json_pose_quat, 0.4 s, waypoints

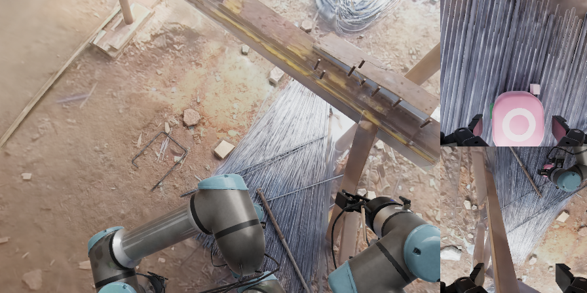R 378 -303 716, 48 3 -88, -1 100 2, 87. L 355 -82 21, 0 0 -100, 3 100 0, 87. Camera 145 -7 1506, 34 7 -94, 21 -98 0
{"right": {"position": [0.378, -0.303, 0.716], "rotation": [0.246, -0.005, 0.969, 0.012], "gripper": 0.087}, "left": {"position": [0.355, -0.082, 0.021], "rotation": [0.002, 0.017, 1.000, 0.001], "gripper": 0.087}}

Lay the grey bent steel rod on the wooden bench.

{"left": {"position": [0.365, -0.062, 0.100], "rotation": [0.005, 0.019, 1.000, 0.000], "gripper": 0.088}}
